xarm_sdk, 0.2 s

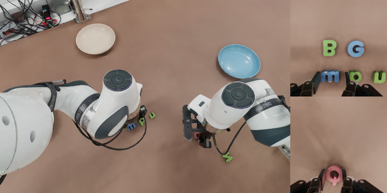R 139 -171 22, -2 2 -100, 87 -49 -3, 31. L 306 45 22, 1 -1 -100, 2 -100 1, 46. Camera 89 106 759, 37 -21 -91, -48 -88 1
right.set_servo_cartesian([138.6, -170.7, 21.6, -178.4, -0.1, 60.4])
right.set_gripper_position(318)
left.set_servo_cartesian([306.3, 45.0, 22.0, 179.4, -0.4, 1.2])
left.set_gripper_position(462)

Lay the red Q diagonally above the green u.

right.set_servo_cartesian([163.6, -171.0, 58.0, -179.8, 0.3, 60.2])
right.set_gripper_position(4)
left.set_servo_cartesian([323.8, 59.1, 57.3, 180.1, 0.2, 7.5])
left.set_gripper_position(470)
